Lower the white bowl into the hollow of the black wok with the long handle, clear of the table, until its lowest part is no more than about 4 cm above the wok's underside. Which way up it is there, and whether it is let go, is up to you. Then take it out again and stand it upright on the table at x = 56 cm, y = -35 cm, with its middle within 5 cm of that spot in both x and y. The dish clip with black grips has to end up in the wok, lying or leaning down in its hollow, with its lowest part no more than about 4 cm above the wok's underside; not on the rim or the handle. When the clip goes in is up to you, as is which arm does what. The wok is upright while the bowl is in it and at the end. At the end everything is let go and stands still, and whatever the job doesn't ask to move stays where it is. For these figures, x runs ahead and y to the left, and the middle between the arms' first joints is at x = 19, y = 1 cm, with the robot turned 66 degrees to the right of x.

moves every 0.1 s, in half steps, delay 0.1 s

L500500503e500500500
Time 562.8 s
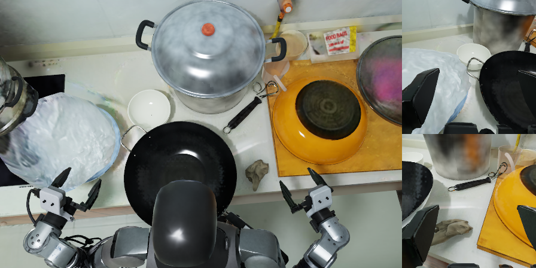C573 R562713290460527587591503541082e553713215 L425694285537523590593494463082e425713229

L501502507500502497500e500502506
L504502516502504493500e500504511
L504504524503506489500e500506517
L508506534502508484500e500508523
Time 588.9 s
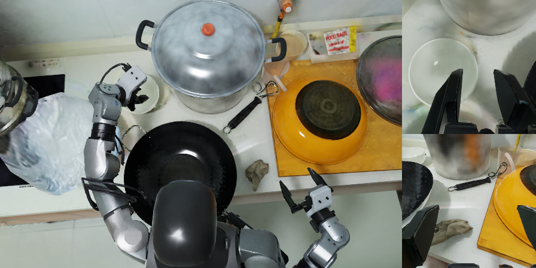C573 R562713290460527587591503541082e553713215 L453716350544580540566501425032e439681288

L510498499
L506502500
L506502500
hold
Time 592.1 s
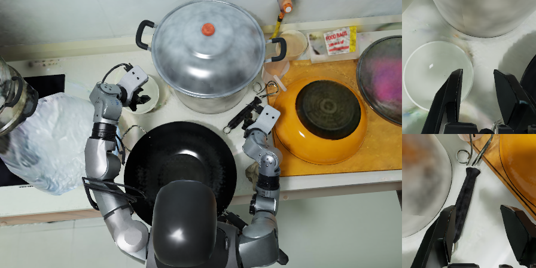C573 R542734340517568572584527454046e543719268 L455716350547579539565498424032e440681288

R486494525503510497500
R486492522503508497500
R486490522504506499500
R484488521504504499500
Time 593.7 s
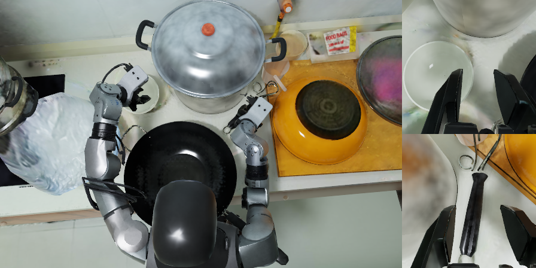C573 R538735346526568569579527445046e537717273 L455716350547579539565498424032e440681288

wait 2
R499504501e500500500
R497512506496502504500e497496506
R497524511491506506500e491492511
R494540514487510507500e487488515
R496550515486514505500e484486518
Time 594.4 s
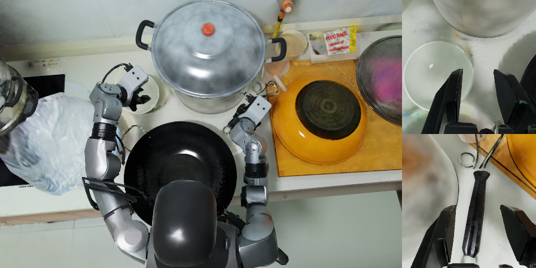C573 R537737347525570567577527443046e536716275 L455716350547579539565498424032e440681288

R493556515484514504500e481484518
R490558513484514501500e479482521
R491556508484512498500e480480520
R493552504486512497500e481480518
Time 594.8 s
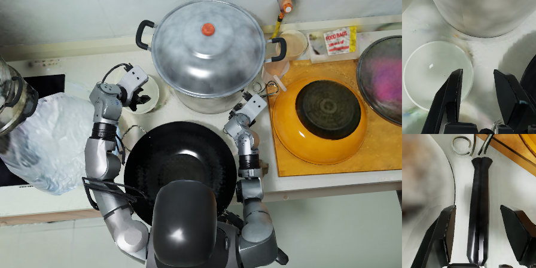C573 R535746350528576558572524434046e533713278 L455716350547579539565498424032e440681288

R494546500489508494500e481482515
R496540499490506493500e483484514
R497528497493504493500e486486511
R500518500494502494500e491490508
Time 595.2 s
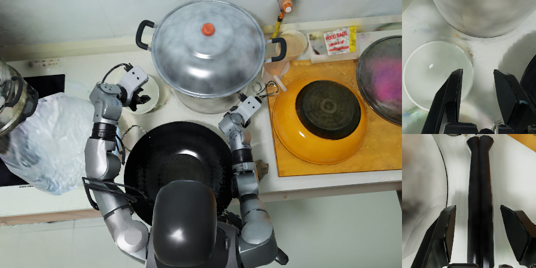C573 R534754350533579552569517430046e530711281 L455716350547579539565498424032e440681288

R500508500e496494504
hold
hold
hold
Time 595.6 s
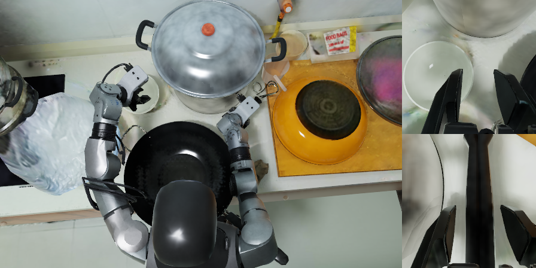C573 R534755349534580550569515429046e529709282 L455716350547579539565498424032e440681288

hold
R501502501500500497489
R500504500497500494489
R500504500496500496494
hold
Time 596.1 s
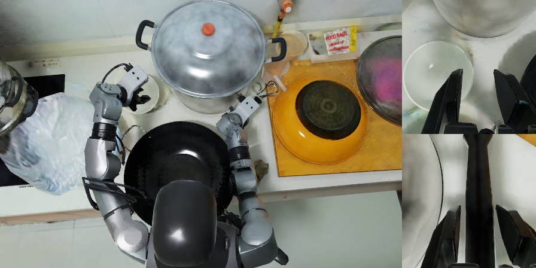C573 R534756349536580549569513429036e528709282 L455716350547579539565498424032e440681288

hold
hold
hold
hold
R503500500501500499465
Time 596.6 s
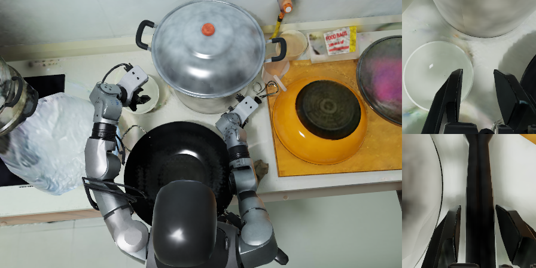C573 R534756349536580548569512429035e528708283 L455716350547579539565498424032e440681288

R501500501500500500465
R501500501500500500472
R500500500500500500472
R501500499501500501472
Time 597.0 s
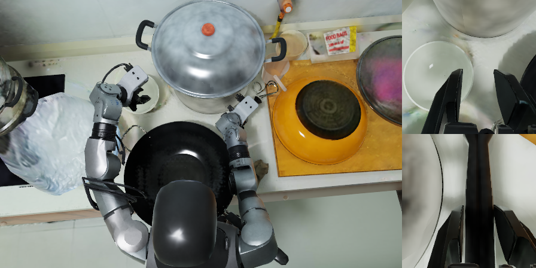C573 R534756349536580548569512429029e528708283 L455716350547579539565498424032e440681288

R506488492503494497490
R509478483503486497490
R510464476506480494490
R507454479507476496490
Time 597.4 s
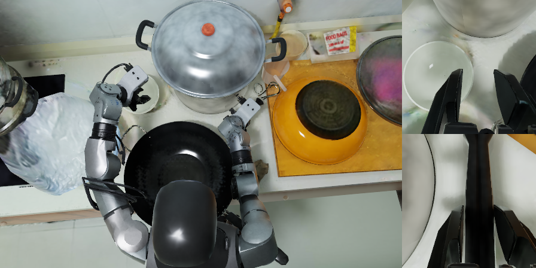C573 R536755347536579550572511432029e531712279 L455716350547579539565498424032e440681288

R517448472510466493490
R532448466510460490490
R536448462511456489490
R530450462511452492490
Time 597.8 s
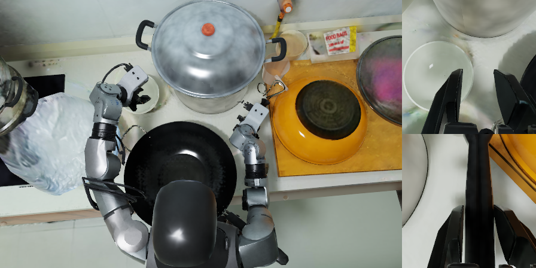C573 R542747341531574559584508447029e539718271 L455716350547579539565498424032e440681288

R523452458511452494490
R519452456513454496490
R505450453514454497490
R499448450514456497490
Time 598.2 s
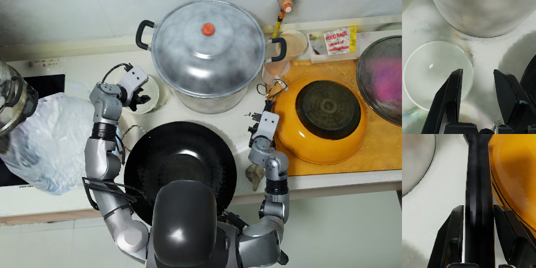C573 R548740334517568571596505472029e551718263 L455716350547579539565498424032e440681288

R485444445516456499490
R477442442516458502490
R467438440517458503490
R463436439517458503490e549466441
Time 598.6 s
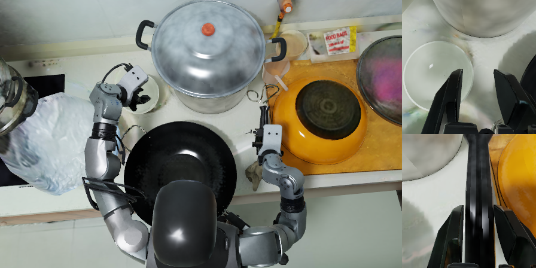C573 R545730324498562579600504500029e561716254 L455716350547579539565498424032e440681288

R458436437520458503490e547462440
R453434437520460506490
R450430440521460507490
R457430439520460503490
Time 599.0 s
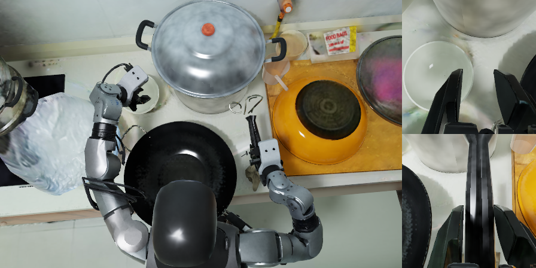C573 R537720313476554581596503527029e568711245 L455716350547579539565498424032e440681288

R478456460513476502490
R496480482504492501490e510484479
R506494497e507488487
R508498500
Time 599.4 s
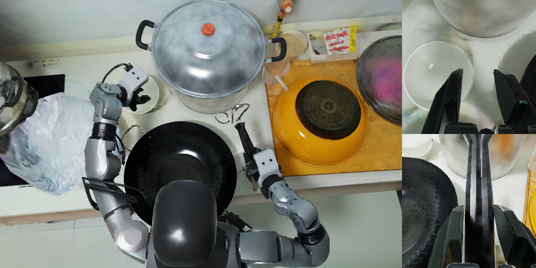C573 R532713306463548580591501542029e570708240 L455716350547579539565498424032e440681288

R507500502
R510500502
R510500502
R507498502
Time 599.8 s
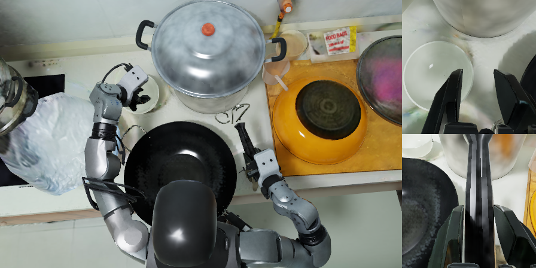C573 R532713306463548580591502541029e570707240 L455716350547579539565498424032e440681288

hold
hold
hold
hold
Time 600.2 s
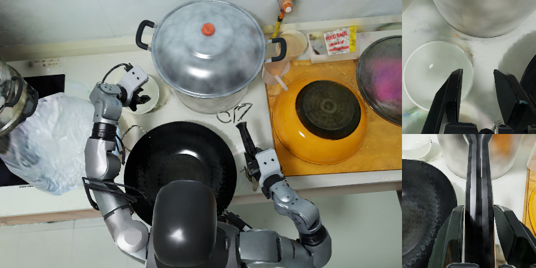C573 R532713306463548580591503540029e570707240 L455716350547579539565498424032e440681288

R499502501e499502501
R491506503499496504490e497504506
R477510505494492508490e496508513
R467516509491488514490e493510521
R452522511487484518490e491512528
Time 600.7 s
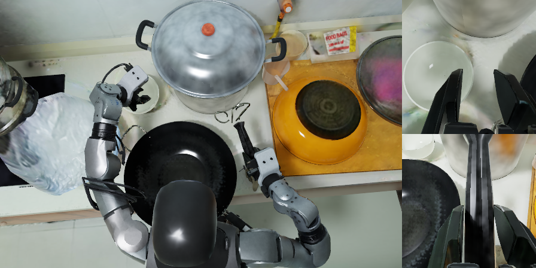C573 R530714307460548578590506543029e570708241 L455716350547579539565498424032e440681288

R442530509481480521490e488514534
R432534508480476522490e485516539
R422542503476472521490e482516542
R415546499476470518490e481514546
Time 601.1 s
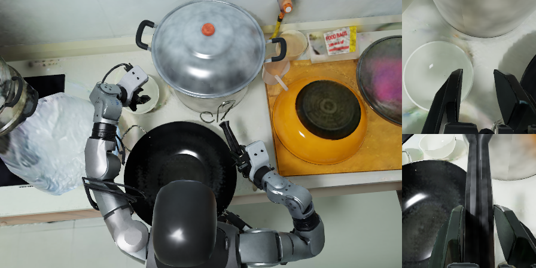C573 R520718309445549567583522552029e568710247 L455716350547579539565498424032e440681288

R410550490473466515490e480510551
R407556482473464510490e477508551
R407560473473462504490e475506552
R413564465475462500490e474504551
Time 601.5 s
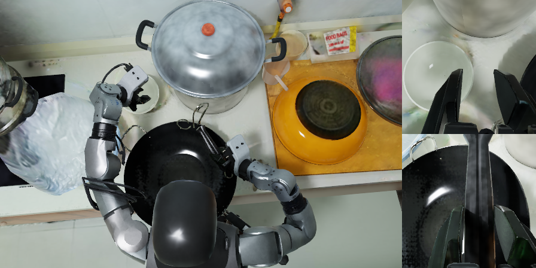C573 R505727308429553547569537562029e564712256 L455716350547579539565498424032e440681288

R420564458476462495490e472500549
R428564455477462491490e473498546
R440564453482464487490e473494546
R454562453485466484490e474494539
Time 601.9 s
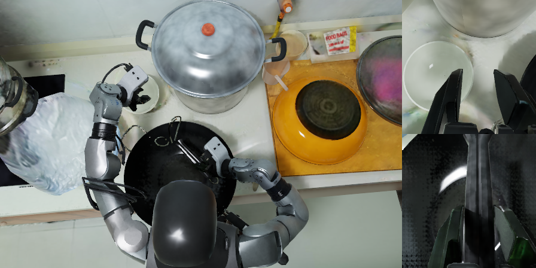C573 R492738301424560523556545570029e560711265 L455716350547579539565498424032e440681288

R465558456487468484490e477492534
R474548461492472486490e477492531
R483540469495478486490e483492525
R488528476496482490490e486494520
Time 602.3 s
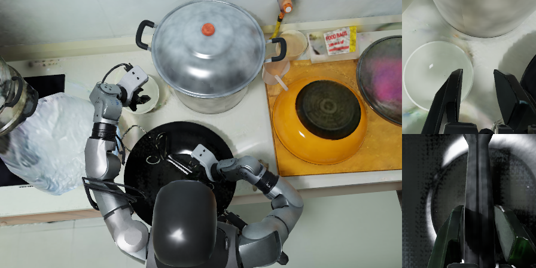C573 R487748295428569505549545575029e556710271 L455716350547579539565498424032e440681288

R489516486499486496490e488496514
R490504493501492499490e493498507
R490494496
R492492497
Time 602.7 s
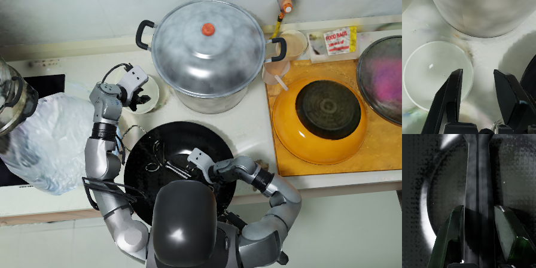C573 R487752292431572500547545576029e555710273 L455716350547579539565498424032e440681288

R492492497
R493492496
R492492494
R492492497
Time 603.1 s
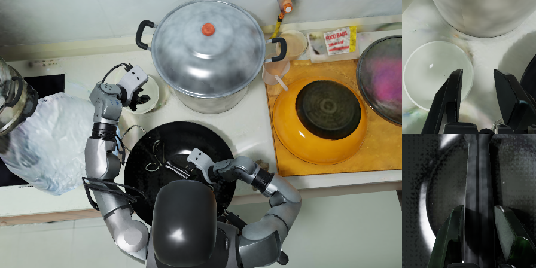C573 R486752292431572500547544577029e555710273 L455716350547579539565498424032e440681288

R494494500
R497496500
hold
hold
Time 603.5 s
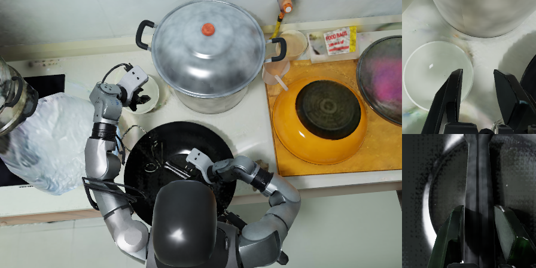C573 R486751292431572500545544578029e555710273 L455716350547579539565498424032e440681288

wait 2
R500498500500500500520
R500500500500500500520
R500500500500500500516
hold
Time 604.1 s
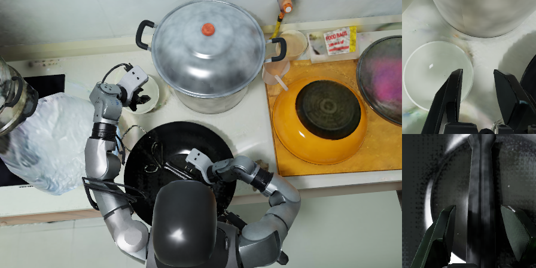C573 R485751292430572499545544578047e555709273 L455716350547579539565498424032e440681288

hold
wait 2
R501468501
R501434501501500501500
R500408497500494508500
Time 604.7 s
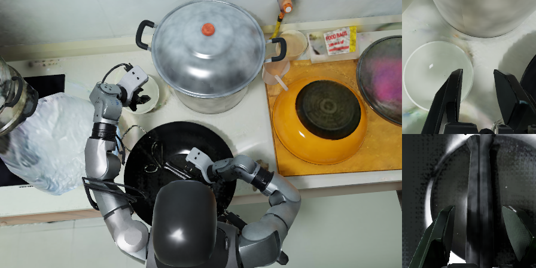C573 R486748293431572501545543578048e555708274 L455716350547579539565498424032e440681288

R500404497501492513500
R501406499503492517500
R501404499503490520500
R501438499501494513500
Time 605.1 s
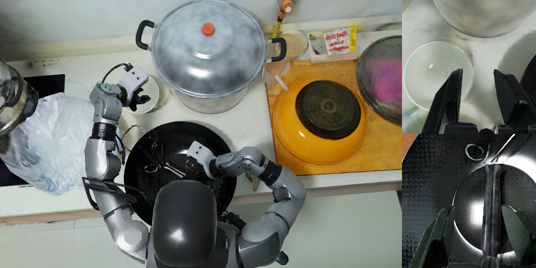C573 R486732293425567499539545581048e557703277 L455716350547579539565498424032e440681288

R499470499498496507500
R500492497
hold
hold
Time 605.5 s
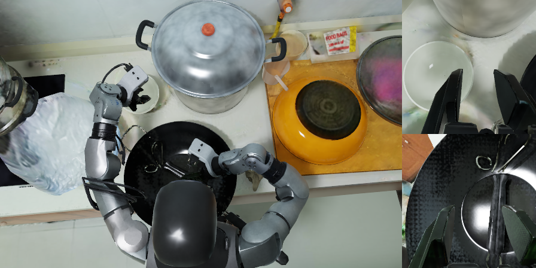C573 R486726293423563497535546582048e558700278 L455716350547579539565498424032e440681288

hold
hold
hold
hold
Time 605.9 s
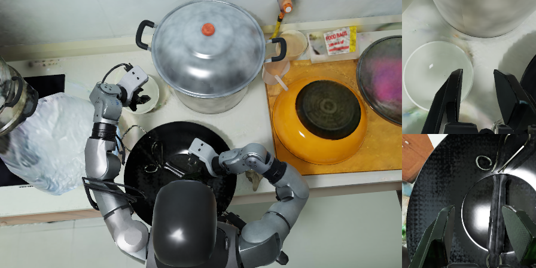C573 R486726293422563497535546582048e558700278 L455716350547579539565498424032e440681288

hold
hold
hold
hold
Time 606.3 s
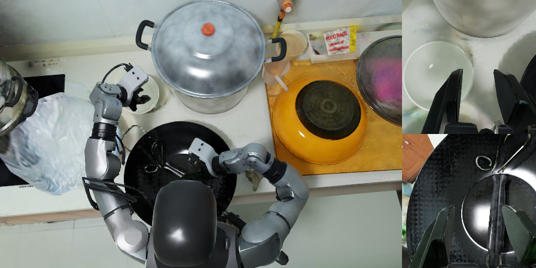C573 R486726293422563497535546581048e558700278 L455716350547579539565498424032e440681288

hold
hold
hold
hold
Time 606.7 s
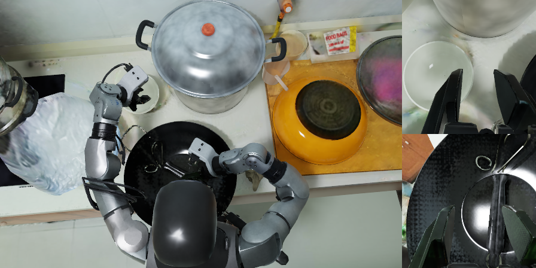C573 R486726293422563497535546581048e558700278 L455716350547579539565498424032e440681288

hold
hold
hold
hold
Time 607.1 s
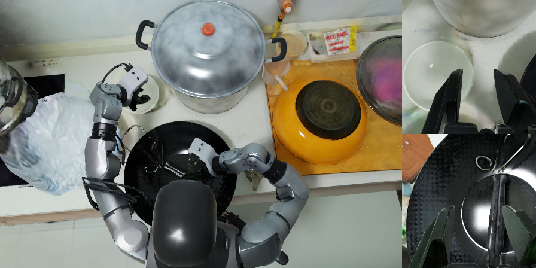C573 R486726293422563497535546581048e558700278 L455716350547579539565498424032e440681288

done
